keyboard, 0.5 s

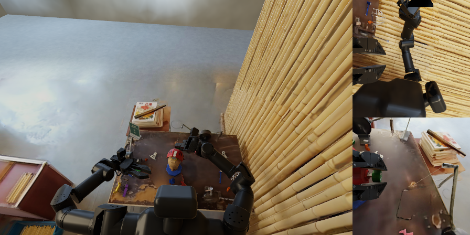R 41 1119 673, -40 82 41, 84 50 -20, 29. L -144 948 394, 92 -16 -37, -40 -28 -87, 25. Camera 1261, 2 75 66, 100 -2 0

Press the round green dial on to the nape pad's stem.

R> a1 s4 e1 l1 x29
